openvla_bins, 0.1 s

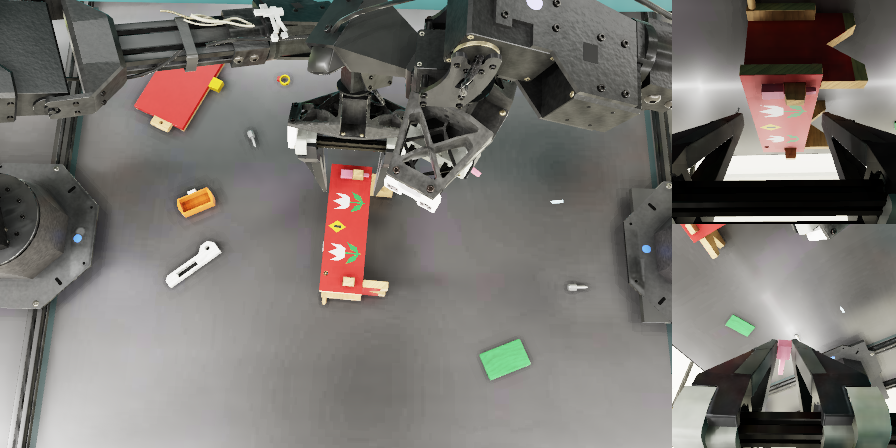R 106 -68 544, 10 25 96, 53 -83 17, 9. L 19 -56 755, -3 69 72, 100 8 -3, 60. Camera 812, -1 -25 -97

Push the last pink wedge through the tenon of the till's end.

123 140 126 125 121 94 0 128 128 128 128 128 128 255
